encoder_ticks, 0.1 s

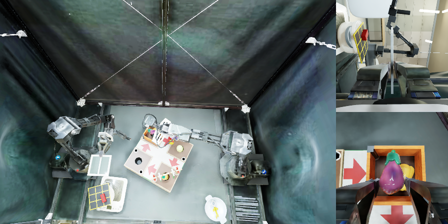R joints -16 16 -3 -6 48 14, 160 36 157, 21 42 -88, 89 -45 0, 37. L joints 55 7 45 -42 119 65, 8 317 202, -100 0 1, 1 0 100, 4. Camera -220 -21 1244, 43 -1 -90, 3 -100 3
1861,2231,2014,1978,2600,2209,37,2672,2133,2563,1565,3406,2786,4

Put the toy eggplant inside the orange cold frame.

1860,2253,2030,1973,2571,2218,27,2672,2133,2563,1565,3406,2786,0
